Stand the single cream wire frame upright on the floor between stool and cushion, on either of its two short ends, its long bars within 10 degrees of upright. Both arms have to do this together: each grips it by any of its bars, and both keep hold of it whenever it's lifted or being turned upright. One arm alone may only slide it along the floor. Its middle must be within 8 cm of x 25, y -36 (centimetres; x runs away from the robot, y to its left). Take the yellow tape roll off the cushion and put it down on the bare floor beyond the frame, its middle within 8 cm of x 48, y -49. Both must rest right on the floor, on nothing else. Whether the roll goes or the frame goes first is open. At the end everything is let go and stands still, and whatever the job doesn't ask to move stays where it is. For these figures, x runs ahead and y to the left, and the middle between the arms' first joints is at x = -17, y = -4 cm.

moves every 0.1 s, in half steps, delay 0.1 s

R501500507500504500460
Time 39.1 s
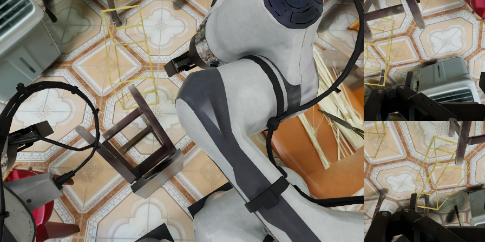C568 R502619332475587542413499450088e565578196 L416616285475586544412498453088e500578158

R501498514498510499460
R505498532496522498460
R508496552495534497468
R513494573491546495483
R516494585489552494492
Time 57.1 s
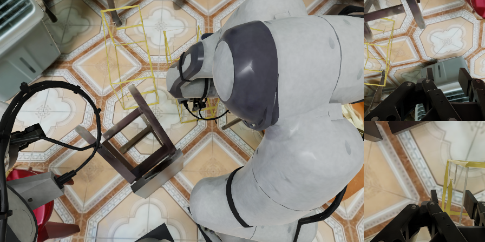C568 R509715350489599489473508596039e534559288 L417616286475586544411497455039e500577158

R500486500 L554510572500528509500
R502478501 L559514577501530507500
R502472501 L559518577501532507500
R502466501 L562520579501532507500
R501470498 L549516560500526504500
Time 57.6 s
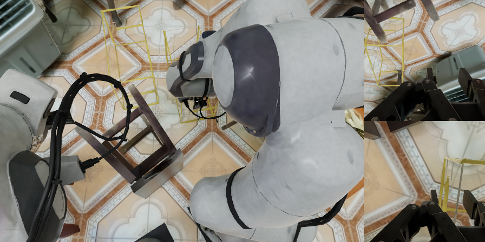C568 R510711352489599491473506596039e534558285 L427618299477585548405490471039e492573159

R500466500 L551520561500526504500
R497466501 L552522564500526504500
R495462504497502505500 L561524573501530507500
R494468503497502505500 L549522560500524504500
R493468510499504506500 L551526561500524504500
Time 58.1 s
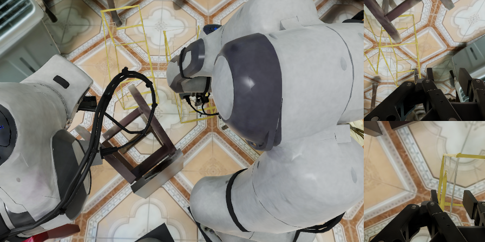C568 R511707353490599492472505596039e533556281 L436622309480584550402486485039e486568163

R492468514499504506500 L552528564500526504500
R491466518498504508500 L560530570500528504500
R490472515496504507500 L549524558500524504500
R489472521498504508500 L549528560500524504500
R487472529498504508500 L550528563500524504500
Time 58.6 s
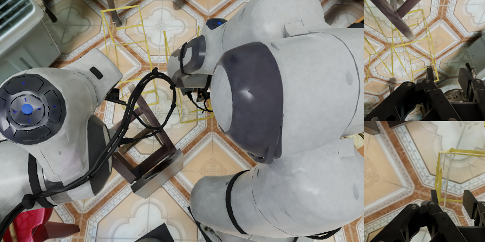C568 R513702355490599494473503596039e533554278 L445627320483583553402481499039e481562171

R486470535498504508500 L557532571500526504500
R486474531497504510500 L546524558498522504500
R486476535497504510500 L546528563498522504500
R486476540497504510500 L548530567499524506500
R486474547497504510500 L554536574501528507500
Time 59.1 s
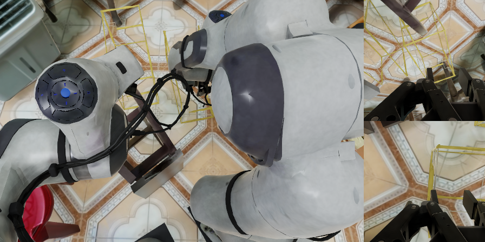C568 R513698359489599496473501596039e533554277 L453634329487583554403478512039e477556181

R486480540497502510500 L545530560500522504500
R485484544497502510500 L544534562499522506500
R487488550497504510500 L545536565499524506500
R487488559497504510500 L553540571500526509500
R486494552495504509500 L541532558499522506500
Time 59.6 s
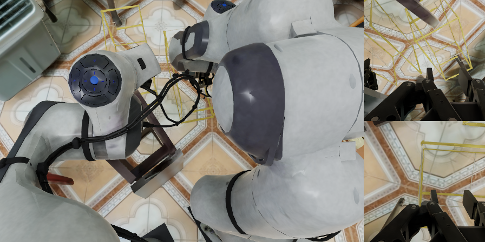C568 R513693367488599499474498596039e533554277 L463641341493583556407474526039e474551196

R487500559494504511500 L542536561498522508500
R488504564494504511500 L542538566500524509500
R490504574495504509500 L548544571502526510500
R491506563494504508500 L539536559500522509500
R493508569494502508500 L540542560500522509500
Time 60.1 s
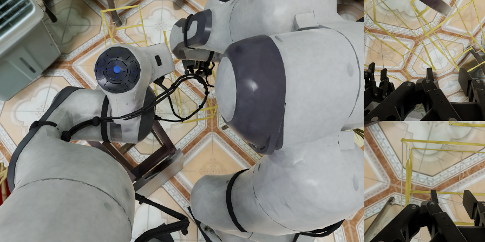C568 R513691375486599501475496597039e534555280 L471648349497583556412471537039e473549209

R494510574494502506500 L543542564500524509500
R494508583494502506500 L547546568502528510500
R496512571495502504500 L540538557502522510500
R496514575495502504500 L539542559502524510500
R496516580495502504500 L541546563502524510500
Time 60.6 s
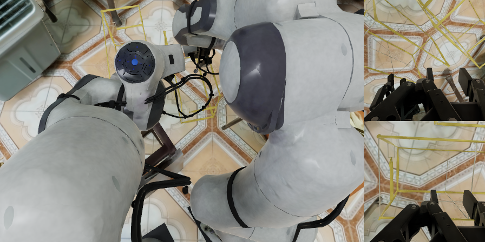C568 R512689385483599502476493597039e536558287 L478657358500583556419467549039e472550225

R495516586495502504500 L546550567502526510500
R494516574494502503500 L535542557501522507500
R494520579495502502500 L539546559501522507500
R493522585495502502500 L540548562502526510500
R493522594495504502500 L544554566502528510500
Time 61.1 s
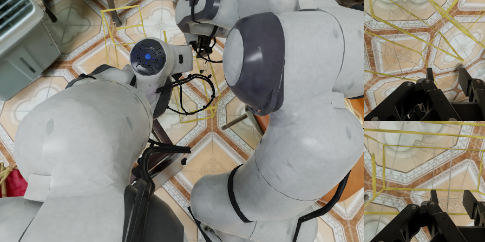C568 R513688397481598504476491597039e538563294 L486666367504583555428464559039e472554239

R493522578495504502500 L536542556502524508500
R492526582495506502500 L537548558502524508500
R494528588495506502500 L539552559502526510500
R494528596495506502500 L543558564503530511500
R493528580493506501500 L536546556502526508500
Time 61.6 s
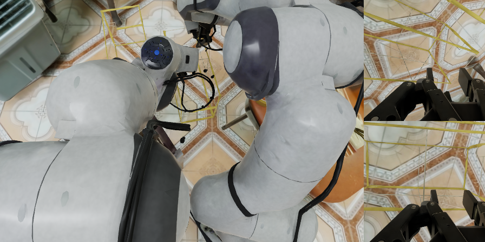C568 R513688410480598506476489596039e539569301 L492676376508584554439462569039e472560252

R493532585495506502500e486568569 L537550558502526508500
R491536588496506500500e482574572 L536554560502530510500
R489536596496506500500 L536560564502532513500
R487534579495504502500 L525548554502526508500
R486540586495506502500 L525554554502528510500
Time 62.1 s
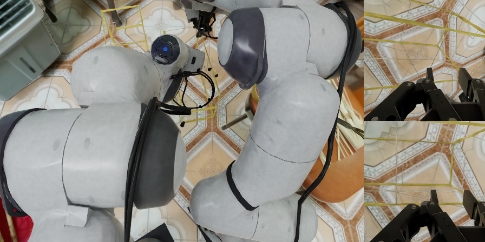C568 R513689423479597508477487596039e539577310 L500686385512584552453459578039e471568264

R490544590496506503500 L525556554502532510500
R491546593496506503500 L524556556501534512500
R490550587497504501500 L520552552502530510500
R489552576 L513542543502526508500
R487552563496504498500 L509532534501520507500
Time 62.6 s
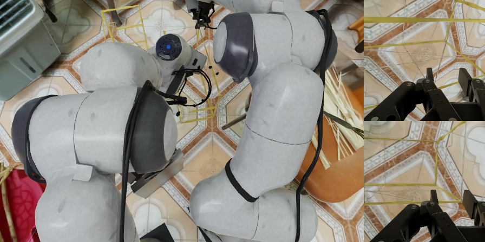C568 R513692437476597510478485596039e539587318 L505697392517585550470456585039e468578275

R488548552 L506524526501518507500
R489542542496504498500 L505514521502514505500
R490540531495504497500 L503508515500512504500
R491542525495504497500 L502506513500510504500
R491542520495504497500 L502504510500510504500
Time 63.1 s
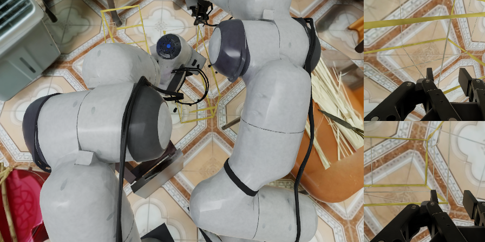C568 R512695445475596512479483596039e538596323 L507702396519585549478456587039e466584279

R490544519495502497500 L500504509500510504500
R490540515495502497500 L499504506500508504500
R489540512495502497500 L499502506501506503500
R490540510495502497500 L497500505
R489536508495502497500 L497500505
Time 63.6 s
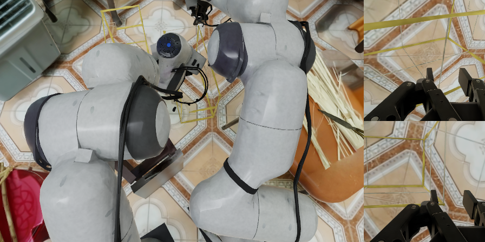C568 R512697447475596512479482596039e538599324 L507703397519586548480455587039e466585280

R490534506495502497500 L498498504
R490532506496502495500 L498498504
R490530506496502495500 L498498504
R490530506496502495500 L498498504
R493530505496502495500 L498498504
R493530505496502495500 L498500504
